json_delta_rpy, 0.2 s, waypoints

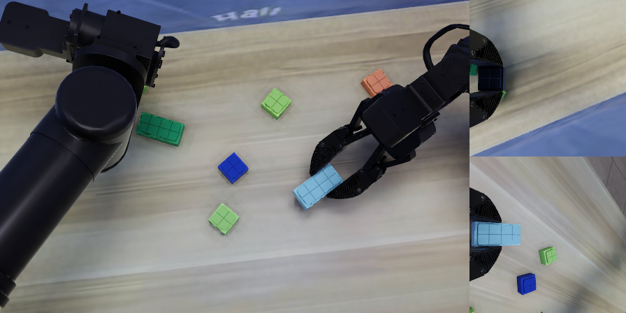R 261 -149 63, -27 65 -71, 92 39 0, 30. L 449 106 62, 10 18 -98, 88 -48 0, 31. Camera 154 7 972, 18 -5 -98, -25 -97 0

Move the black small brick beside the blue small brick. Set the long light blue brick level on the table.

{"right": {"position": {"x": -40.8, "y": 34.8, "z": -0.6}, "rotation": {"roll": 0.2, "pitch": -0.5, "yaw": 1.7}, "grip": 0.00}, "left": {"position": {"x": -47.2, "y": -24.5, "z": 0.2}, "rotation": {"roll": -0.2, "pitch": 0.1, "yaw": -2.9}, "grip": 0.00}}
